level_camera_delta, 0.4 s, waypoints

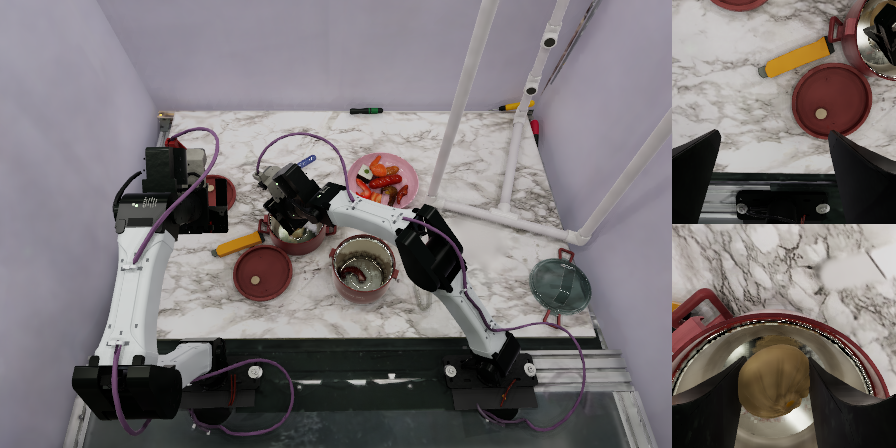R -108 938 546, -49 77 42, 61 -4 79, 49. L -265 747 423, -2 82 57, 100 0 3, 86. Camera 972, 1 87 49, 100 -1 0

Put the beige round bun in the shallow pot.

R499501500501500501512 L500500500500500500500
